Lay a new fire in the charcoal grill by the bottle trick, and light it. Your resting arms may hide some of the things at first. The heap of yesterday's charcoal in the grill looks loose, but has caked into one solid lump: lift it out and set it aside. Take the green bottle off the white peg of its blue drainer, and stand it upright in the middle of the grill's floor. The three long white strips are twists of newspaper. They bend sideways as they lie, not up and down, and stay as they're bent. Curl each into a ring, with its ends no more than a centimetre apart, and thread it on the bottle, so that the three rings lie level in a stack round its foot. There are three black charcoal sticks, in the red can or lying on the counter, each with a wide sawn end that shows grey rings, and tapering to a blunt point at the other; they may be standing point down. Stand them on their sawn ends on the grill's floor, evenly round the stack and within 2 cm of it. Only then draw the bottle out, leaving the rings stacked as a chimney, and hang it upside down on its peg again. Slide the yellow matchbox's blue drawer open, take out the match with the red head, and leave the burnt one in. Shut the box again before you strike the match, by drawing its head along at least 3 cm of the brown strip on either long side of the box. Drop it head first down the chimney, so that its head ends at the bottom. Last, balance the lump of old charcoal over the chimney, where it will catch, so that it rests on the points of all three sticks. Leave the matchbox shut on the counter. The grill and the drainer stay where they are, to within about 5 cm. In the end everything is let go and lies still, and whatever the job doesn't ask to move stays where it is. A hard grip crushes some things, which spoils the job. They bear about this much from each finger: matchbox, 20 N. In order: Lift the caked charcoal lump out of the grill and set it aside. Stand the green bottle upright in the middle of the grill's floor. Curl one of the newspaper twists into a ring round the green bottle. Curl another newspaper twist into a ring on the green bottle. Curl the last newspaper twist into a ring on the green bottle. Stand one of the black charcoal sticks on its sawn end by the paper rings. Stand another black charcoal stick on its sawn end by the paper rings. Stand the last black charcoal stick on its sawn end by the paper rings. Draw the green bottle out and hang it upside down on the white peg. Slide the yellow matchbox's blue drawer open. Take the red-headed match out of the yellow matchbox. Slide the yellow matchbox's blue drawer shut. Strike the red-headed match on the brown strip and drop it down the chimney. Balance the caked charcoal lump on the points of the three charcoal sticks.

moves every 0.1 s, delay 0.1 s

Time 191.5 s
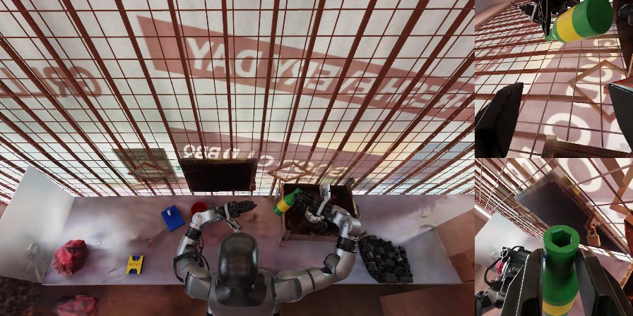C558 R546722347414502551534577555022e577729285 L513735340596477518518595524069e444758300

R466507511487489522490
R467503511490490520490
R469502512492491518490
R472500512493492516490
R483498507496495510490
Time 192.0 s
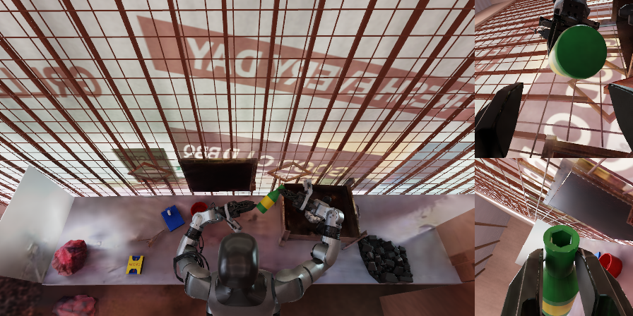C558 R532726354410484541504590543022e571736294 L513735340596477518518595524069e444758300

R492497502498497505490e492505508
R496495498500498502490e496503504
R496496498
R498495498
R497496497
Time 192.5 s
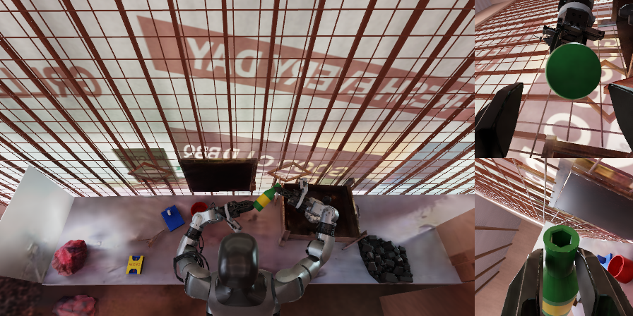C558 R531726354410482541501591542022e568737297 L513735340596477518518595524069e444758300

R497497498
R498498499
R498498499
hold
hold
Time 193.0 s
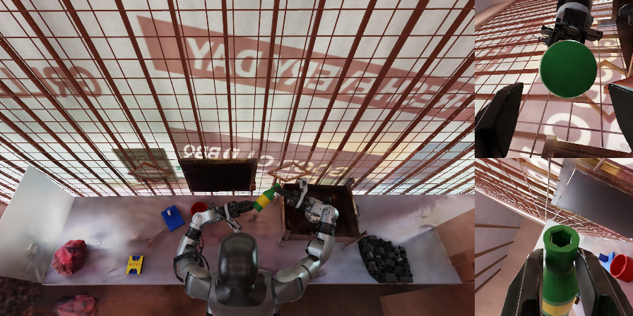C558 R530726354410482540501591542022e568737297 L513735340596477518518595524069e444758300

hold
hold
hold
hold
hold
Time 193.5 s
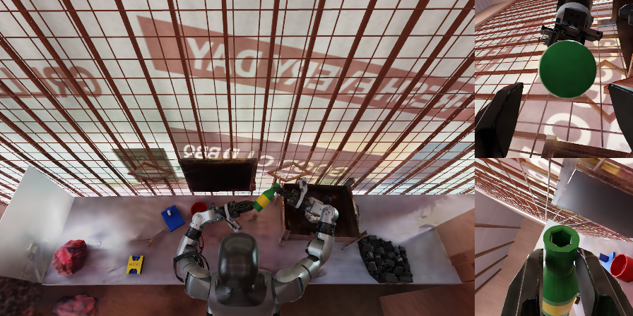C558 R530725354410482539500591542022e568737297 L513735340596477518518595524069e445758300

L509497503
L516495505
L519497507
L512502506
L510502505
L510502504
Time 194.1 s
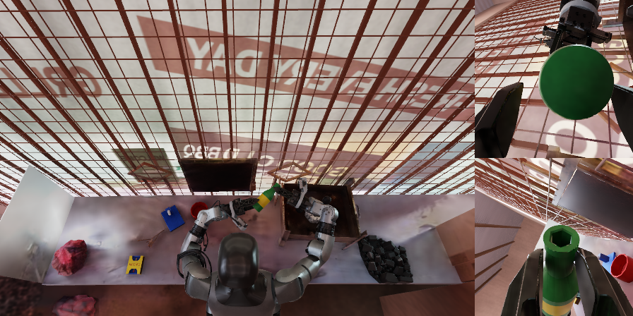C558 R530725354410482539500591542022e568737297 L519733342595476518520595525069e449758303

L511500503
L509501503
L508501503
L509501503
L509500503
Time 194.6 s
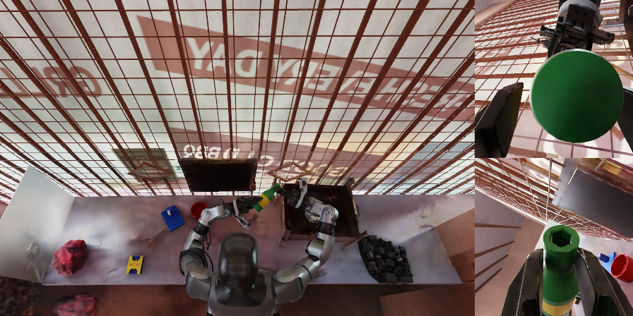C558 R530725354410482539500591542022e568737297 L522732344595476518519595525069e451757304

L506501503
L503502502499500501460
L502502500500500501460
L502501499500501501460
L502502499500501501460
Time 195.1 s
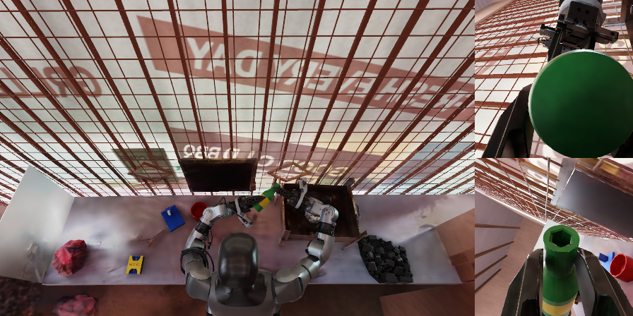C558 R530726354410482540501591542022e568737297 L523732345595476518520595525043e452756305

L502502499500501501460
L502503499500500501460
L502502499
L501502499
L501502499
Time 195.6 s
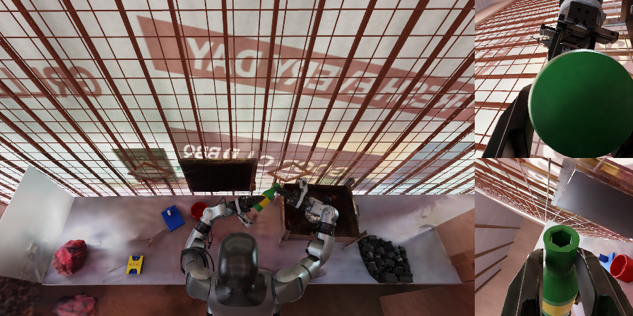C558 R530726354410482540500591542022e568737297 L524732345595476518520595525043e452756305

L501502499
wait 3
R500500500500500500528
R500500500500500500528
R500500501500500500522
R500501502500501499505 L497494502
R501502502 L497493502
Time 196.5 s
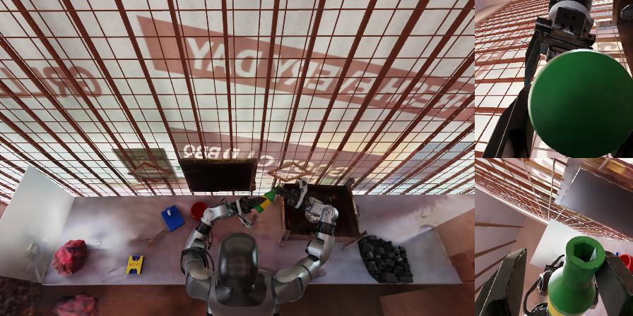C558 R530725353410480538499590543049e568737297 L525734344596479517517596524043e452757305

R502503502 L497494502
R501502501 L498494501
R511504496 L498495501
R521506491 L499496500
R528508488 L485502504494496499490
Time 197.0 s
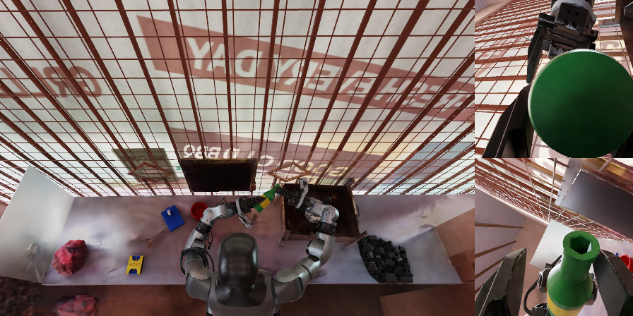C558 R534725352410480539499590544049e570736295 L523733345596478519517595524043e450758302

R528511487 L470508507487491499490
R517505484505499496500 L454513508481485499490
R506498482513497493500 L447512507479482499490
R495491477520496490500 L440510504477480499490
R492487474524496488500 L436510502475478499490
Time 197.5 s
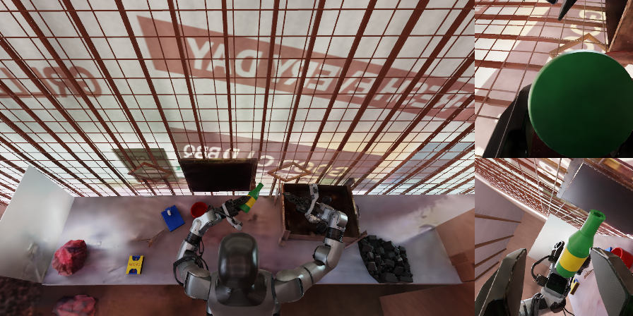C558 R539725344407482533504582557049e574736288 L501741348587489549514599498043e440762289

R486485470525498488533 L433508497475476499490
R481482467527498489533 L432506494475475499490
R475485465523500490520 L433507490475475500490
R471486466521501491500 L433508488475474500490
R465491467516503494500 L434508486475474501490
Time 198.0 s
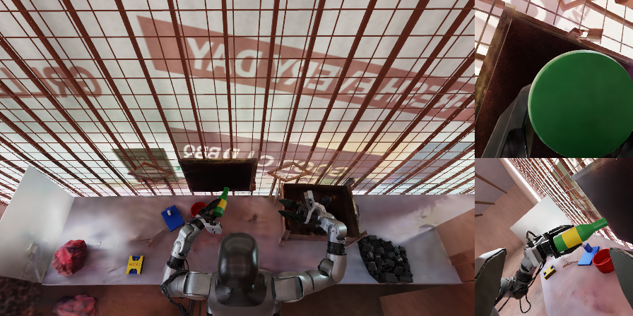C558 R530721331404487526513561578081e576740279 L474746345564512576520593469043e431761272

R463494469513504495500 L433508485475474501490
R458502473506506497500 L436511483474475501490
R455507476503507498500 L437513483474475501490
R451514481497506500500 L443514485476477501490
R448521485493506501500 L447514486478479501490
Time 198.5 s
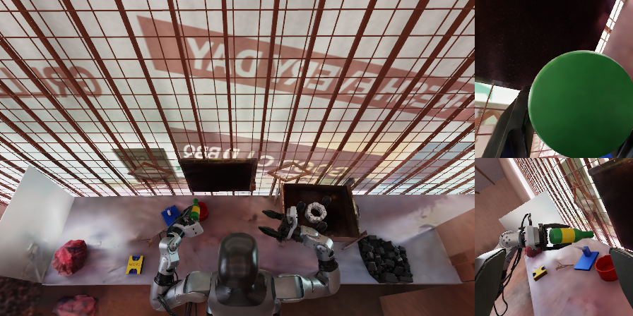C558 R509723318406489534523552582081e572751273 L446750337531545584538575446043e425754261

R450525491489505503500 L454514488480481501490
R453526495487505505500 L458514490482483501490
R455535503485504503500 L463514491483485500490
R453540505483503502500 L465514492484486500490e491480497
R449549513480501502500 L477510494489491501490e494485497
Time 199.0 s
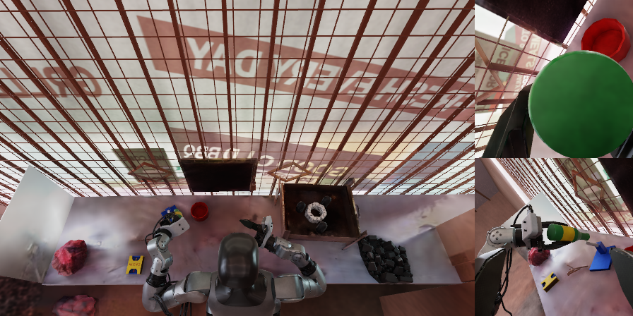C558 R488734318409488540521570569081e560761275 L431754333514564576550562439043e422748261

R447557518476500502500 L487507496494495501490
R451558521477498502500 L494503498
R457555520479496501500 L495503498
R468544517484496501500 L495503498
R475536514487496501500 L495503499
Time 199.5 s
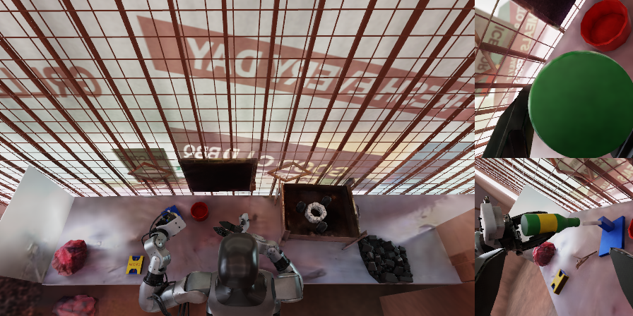C558 R471754327408496540516588545081e545768280 L430754333512566574552560439043e421746260

R481530512490496501500 L496502499
R482526511491496501500 L497501500
R483524510491496501500
R483522509491496501500
R488516504494497501500
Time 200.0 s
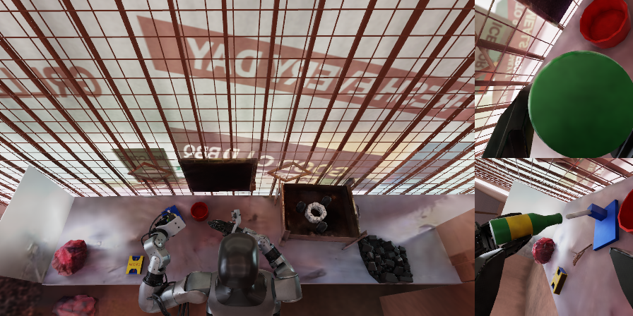C558 R465764334407499537513593533081e540767284 L429755333511566574552560439043e421746260

R493509498497498501500
R495502495
R495500494
R495501494
R496500494
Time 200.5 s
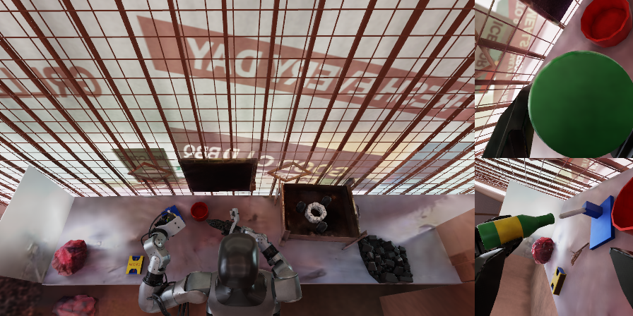C558 R464765334407499536511594531081e539767286 L429755333511566574552560439043e421746260

R497500496
R498500497
R499500498
hold
hold
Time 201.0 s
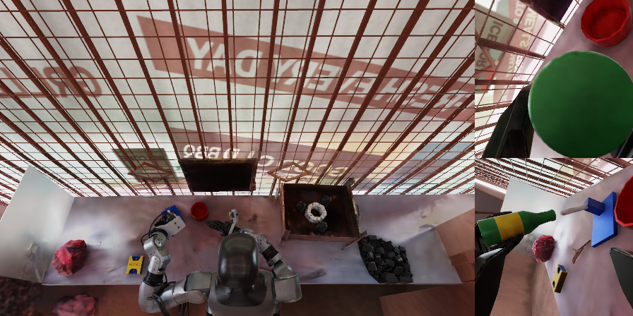C558 R463765333406499535511594532081e538767285 L429755333511566574552560439043e421746260

hold
hold
L497504502
L494507504501501499490
L493509506
L494509506
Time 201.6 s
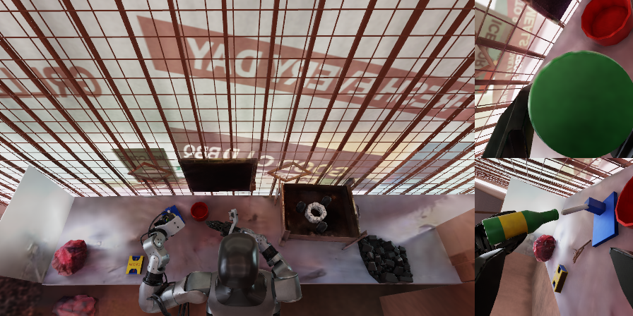C558 R463765333406499535511594532081e538767285 L427757334512566574551560439043e421746260

L496508506
L497506505
L499504504
L499504504
L498505505
